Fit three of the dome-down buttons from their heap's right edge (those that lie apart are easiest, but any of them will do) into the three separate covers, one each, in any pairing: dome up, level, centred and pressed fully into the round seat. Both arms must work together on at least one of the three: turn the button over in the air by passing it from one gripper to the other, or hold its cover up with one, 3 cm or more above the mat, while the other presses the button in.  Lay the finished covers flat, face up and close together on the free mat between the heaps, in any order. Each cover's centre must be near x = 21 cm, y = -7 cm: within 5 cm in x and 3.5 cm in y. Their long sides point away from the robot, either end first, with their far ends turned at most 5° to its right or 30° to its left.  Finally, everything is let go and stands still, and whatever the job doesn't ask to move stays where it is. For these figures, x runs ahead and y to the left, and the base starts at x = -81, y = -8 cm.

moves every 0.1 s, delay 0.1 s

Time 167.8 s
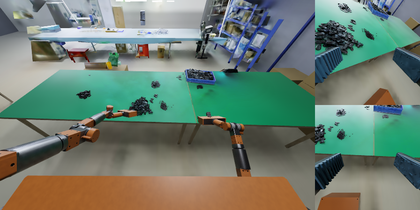C547 R598681386503568573600497498088e600653256 L454703427560553560580463452088e406616320 E500547

R501494500 L500500515
R500494500 L500500515
R500494499 L500500509
R500493499 L500500509
R500492499 L500500512
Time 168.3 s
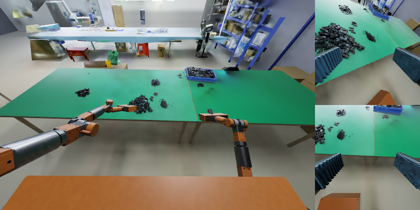C547 R598672383502568573600497501088e603653257 L452694426558553562581463455088e407610317 E500547

R500493500 L500501514
R500495500 L500500514
R500495500 L500500515
R500493499 L501500514
R500493499 L500502512e502506509
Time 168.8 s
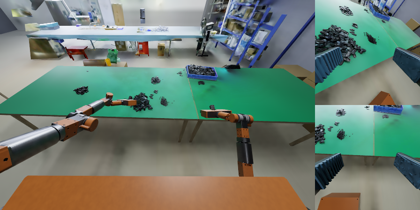C547 R595662384501568573600497501088e601652262 L450684434559553562581463455088e405603321 E500547

R500493499 L500501511e502504510
R500492500 L500500511e502504509
R500491500 L501500506
R500492499 L500501505
R500492498 L500500507
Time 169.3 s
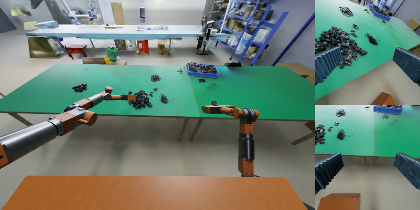C546 R595651384501568573600497502088e602647268 L449672437558553562582463455088e405595323 E500547

R500493499 L500500508
R500494500e501509513 L500504504e498513501
R501496500 L499502506
R500496499 L500500506
R500495500 L500500505
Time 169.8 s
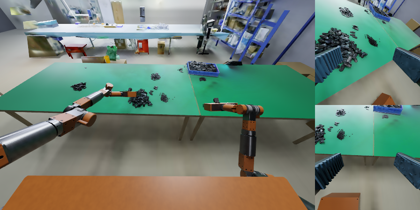C546 R600646388501568573600497502088e608648276 L455668445558552562581463455088e410597327 E500547

R500495500 L500501504
R500495499 L501501504
R500496500 L500501504
R500497500 L500501503
R500497499 L500501503
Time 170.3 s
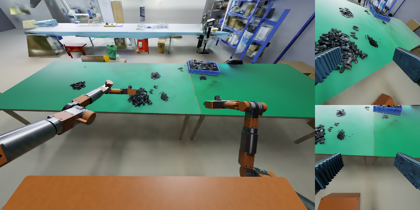C546 R596643387500568573600497503088e605648278 L450664444558552563582463456088e406596325 E500547

R500496500 L500501504
R500497500 L500500504
R500497500 L500501504
R500497500e500507513 L500501504
R500497501 L500501505
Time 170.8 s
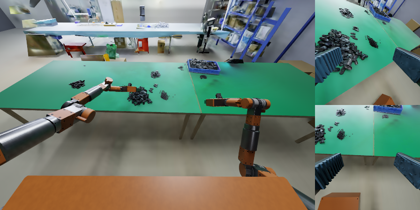C547 R597634386501568573600497502088e606642280 L452656446558553562581463455088e407589326 E500547

R500497499 L500500504
R500496500
R500496500
R500496500
R500497499
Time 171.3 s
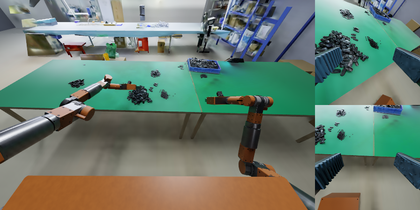C546 R602625391500568573600497503088e611635288 L455647450557552563582463456088e412582330 E500547

hold
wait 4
B505500499
B510499499
B515499500
B518499500
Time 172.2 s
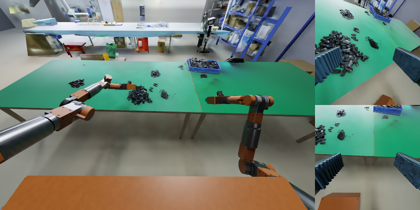C546 R601625392500568573600497504088e611635290 L455647451557552563582463456088e412582331 E500547

B519499499
B519499499
B519499499
B518499500
B518499500
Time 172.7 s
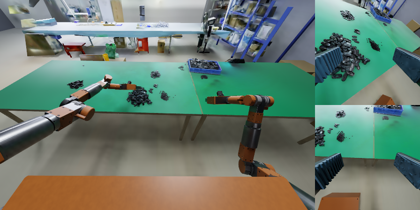C547 R599627383501568573600497501088e607637280 L454649446559552562581463454088e409583326 E500547

B518498500
B519498499
B519498499
B519499500
B519499499
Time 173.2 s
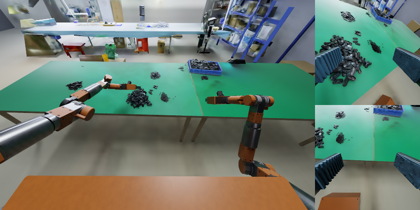C547 R596631388502568573600497501088e603642285 L451653451559552562581463454088e406588331 E500547

B519499499
B519499499
B519499499
B519498500
B518498499
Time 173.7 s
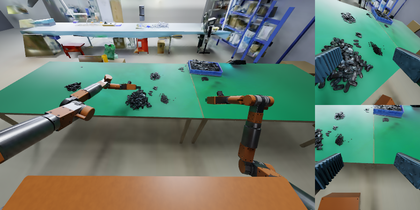C546 R597629386501568573600497502088e605639283 L452651448558552562581463455088e407586328 E500547

B518498499
B518499499
B519499499
B519499499
B519499500
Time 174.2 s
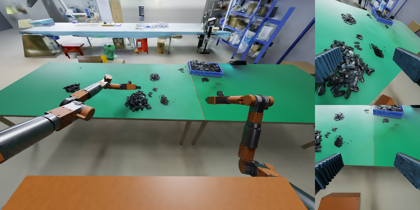C546 R595628390501568573600497501088e603638287 L450650453559552562581463454088e405585333 E500547

B519499500
B519498499
B519498499
B519498499
B519499499
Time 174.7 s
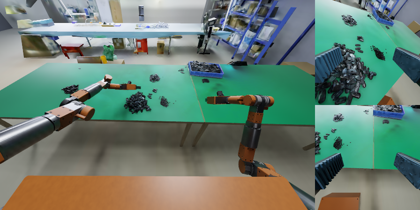C546 R596629384501568573600497501088e603639281 L451651446559552562581463454088e405586326 E500547

B519499499
B519499499
B519499500
B518498500
B518498499
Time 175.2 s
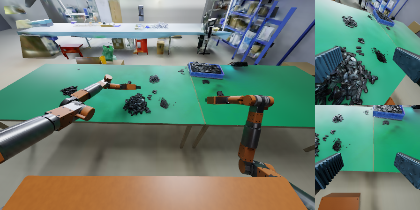C546 R600626391501568573600497502088e608636288 L455648452558552562581463455088e410583332 E500547

B518498499
B519499499
B519499499
B519499499
B519499499
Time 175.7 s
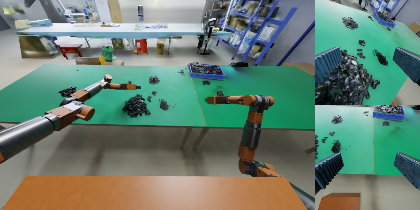C546 R596629387501568573600497501088e604639284 L451651449559552562581463454088e406586329 E500547

B519499500
B519499500
B519498499
B519498499
B519498499
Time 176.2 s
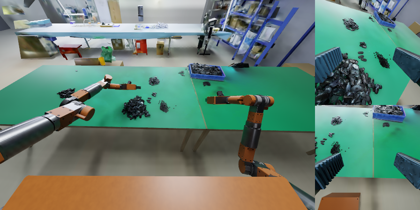C547 R596630388501568573600497502088e605640285 L451652449558552563581463455088e406587329 E500547

B519499499
B519499499
B518499499
B518499499
B518498499
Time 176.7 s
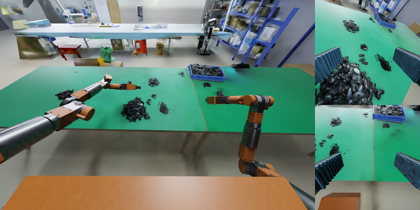C547 R599629388502568573600497501088e606639285 L455651451559552562581463454088e409585331 E500547

B519498499
B519498499
B519499500
B519499500
B519499499
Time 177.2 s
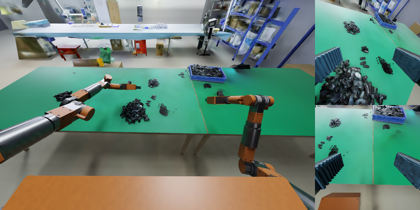C547 R595627384501568573600497502088e603637281 L450649446558552562581463455088e405584326 E500547

B519499499
B519498499
B519498499
B519498499
B519499499
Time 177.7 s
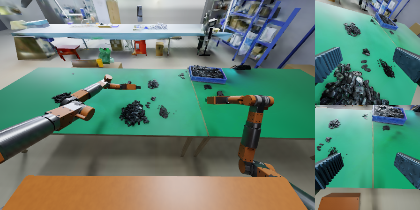C546 R595630389502568573600497500088e602640286 L451652453559552562581463454088e404587333 E500547

B519499499
B518499499
B518499500
B518499500
B519499499
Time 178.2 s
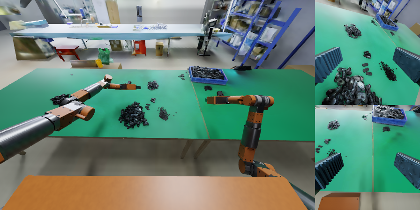C546 R596626392500568573600497503088e606636289 L451648452557552563582463456088e407583331 E500547

B519498499
B519498499
B519498499
B519499499
B519499500
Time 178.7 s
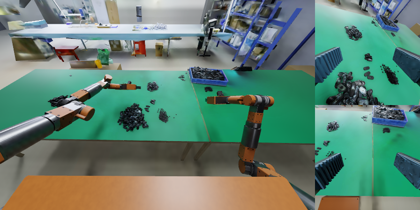C546 R598626387501568573600497501088e606636284 L453648450558552562581463454088e408583330 E500547

B519499499
B519499499
B519498499
B519498499
B519498500
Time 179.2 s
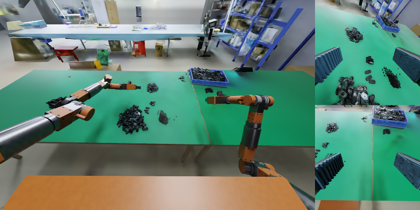C546 R598626388501568573600497502088e605637285 L453648450558552562581463455088e407583330 E500547

B519499499
B518499499
B518499499
B518499500
B519499499
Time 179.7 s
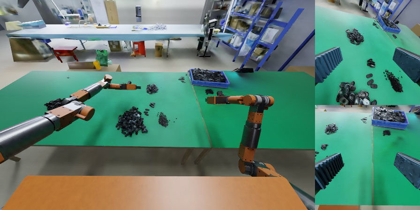C546 R596631387501568573600497502088e604641284 L450652448558552562581463455088e406587328 E500547

B519498499
B519498499
B519498499
B519499499
B519499499
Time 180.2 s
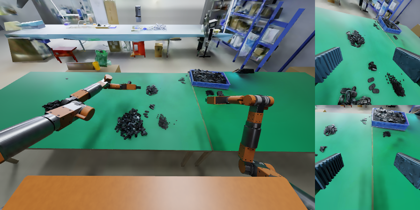C546 R599629388501568573600497502088e607639285 L454651449558552562581463455088e409586329 E500547

B519499500
B519499500
B519498499
B519498499
B519498499
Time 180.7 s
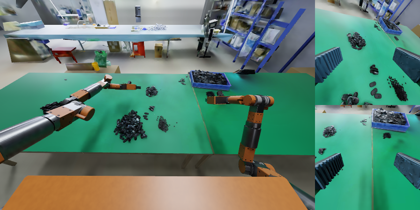C546 R597629389501568573600497502088e605639286 L452651451558552562581463455088e407586330 E500547

B518499499
B518499499
B518499499
B519499500
B519499500
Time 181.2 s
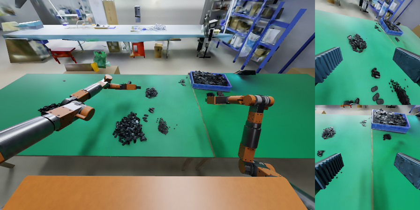C547 R603631388500568573600497503088e612641285 L457653449558552563582463455088e413588328 E500547

B519499499
B519498499
B519498499
B519498499
B519499499
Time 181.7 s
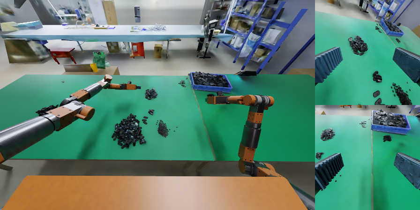C546 R600629388501568573600497502088e608639285 L454651449558552563581463455088e410586329 E500547

B519499499
B519499499
B519499500
B519498500
B519498499
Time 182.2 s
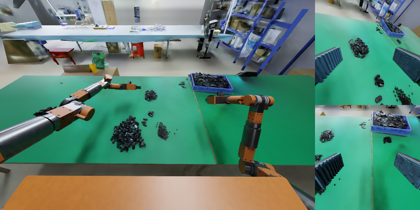C546 R597626386501568573600497502088e605636283 L452648448558552562581463455088e407582328 E500547

B518498499
B518499499
B518499499
B519499499
B519499499
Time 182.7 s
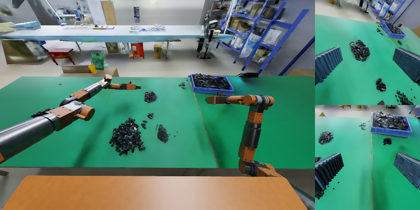C546 R595630391501568573600497502088e603641288 L450652452558552563581463455088e405587332 E500547

B519498500
B519498500
B519498499
B519499499
B519499499
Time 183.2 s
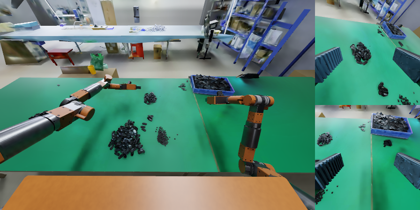C547 R600630389500568573600497503088e609640286 L454652450558552563582463456088e410587329 E500547

B519499499
B519499499
B519499499
B519499500
B518498500
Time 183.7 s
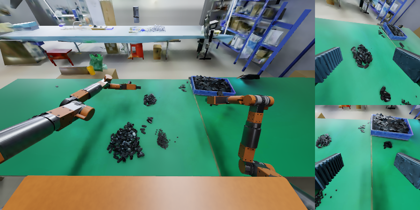C546 R598628388501568573600497502088e606639285 L453650449558552562581463455088e408585329 E500547

B518498499
B518498499
B519499499
B514499500
B509499500
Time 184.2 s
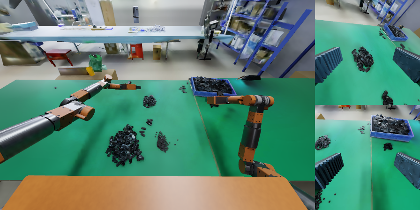C546 R598629389501568573600497502088e606639286 L452651450558552563582463455088e408585329 E500547

hold
hold
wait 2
R492509498499500500500e498503497
R472531490495499500500e493509489
R447557476490499501500e486515478
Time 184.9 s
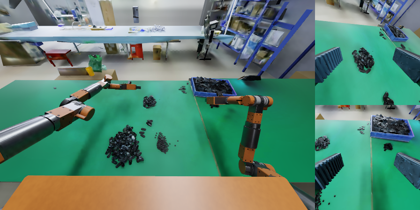C546 R594633387501570572600497502088e604641282 L452651449558552563582463455088e408585329 E500547

R427575461487498501500e480519469
R417583448486497500500e478520463
R416580438487497500500e478519461
R424569435489497500500e480515463
R440552443491497500500e484511470
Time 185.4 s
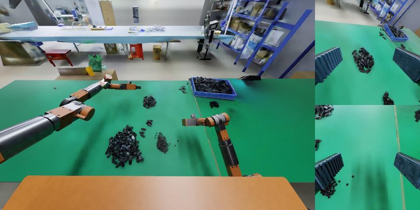C546 R553672360498584554600499506088e596649267 L452651449558552563582463455088e408585329 E500547

R463531463495498501500e490506481
R486511486e496503492
R498503497
hold
hold
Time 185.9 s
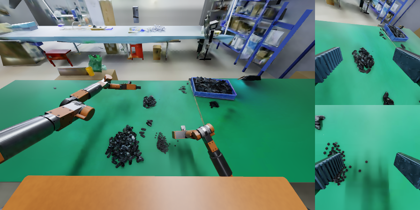C546 R544680350496586550600500507088e593651260 L452651449558552563582463455088e408587328 E500547

hold
L503503498e499505499
L511508491499503498500e499513496
L520515482499505495500e498523492
L527522473499507492500e498534487
L533525464498509490500e497543481
L536525456498509488500e495552473
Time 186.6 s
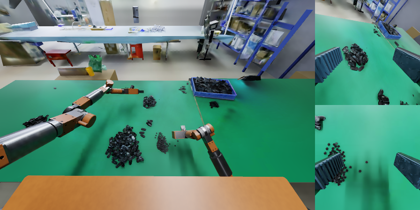C546 R544680350497587550600500507088e593651260 L463658439569547555572455448088e407600322 E500547

L535527446499510487500e495557466
L532525438499510487500e496556460
L527519433500510486500e495554454
L522514428501510486500e495552448
L515508426502509487500e495548443
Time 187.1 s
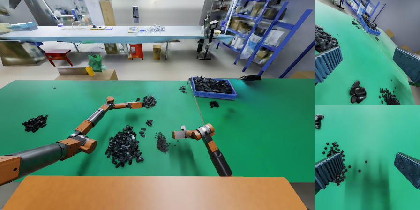C546 R544680350497587550600500507088e593651260 L481666406588526540547440436088e404627301 E500547

L509503424502508487500e496544440
L504499425503507488500e496537439
L500495429504506490500e496530441
L498493434503505492500e496523445
L496492442503504493500e496517451
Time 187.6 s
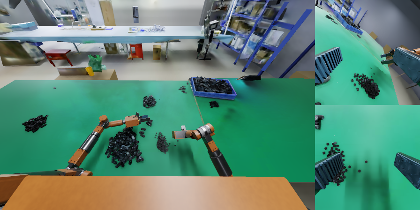C546 R544680350497587550600500507088e593651260 L484663369596505528525437427088e402645273 E500547

L495492452503504494500e497511460
L496494465502503496500e498507471
L497497480e499503482
L499500492e500501493
hold
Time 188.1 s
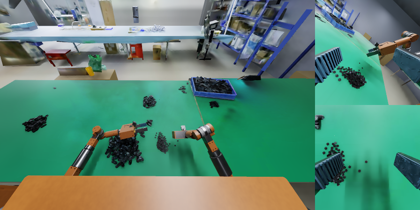C546 R544680350497587550600500507088e593651260 L482661353597498524518438424088e401650258 E500547

hold
hold
hold
R499506500500500500460 L502501500501500500460
R499512501499500500460 L503502499501500500460
R499514501499500499460 L504502499500500500460
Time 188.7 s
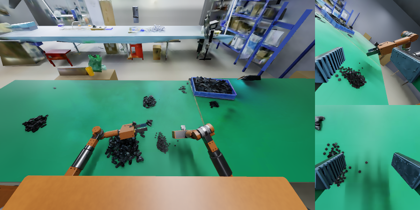C546 R544681351497587550600500507067e593651260 L482661353597499524518438423067e401651258 E500547

R498515501500500499460 L504502500500500500460
R498515501500500500470 L504502500500500500465
R499512500500500500482 L503502500500500500478
R499512500500500500493 L503502500500500500490
R499514500 L504502499
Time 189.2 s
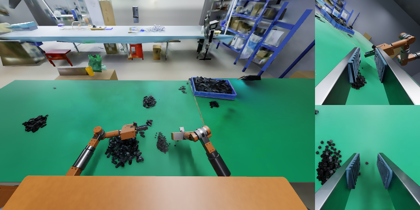C546 R543688352497586550600499507027e593652258 L484662353597499524518438424022e402651258 E500547

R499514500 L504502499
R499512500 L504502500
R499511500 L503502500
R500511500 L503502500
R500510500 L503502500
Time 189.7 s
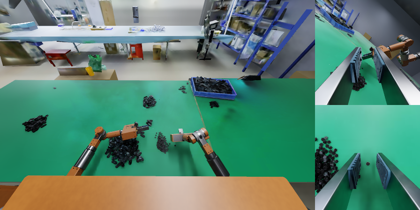C546 R542694352497586550600500508026e593652257 L486662353597499524518438424020e403651258 E500547

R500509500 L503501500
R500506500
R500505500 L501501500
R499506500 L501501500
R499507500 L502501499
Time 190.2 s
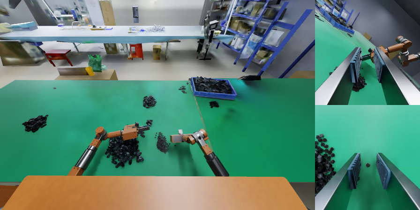C546 R542697352497586550600499507026e593652256 L486663353597499524518438424020e404651258 E500547

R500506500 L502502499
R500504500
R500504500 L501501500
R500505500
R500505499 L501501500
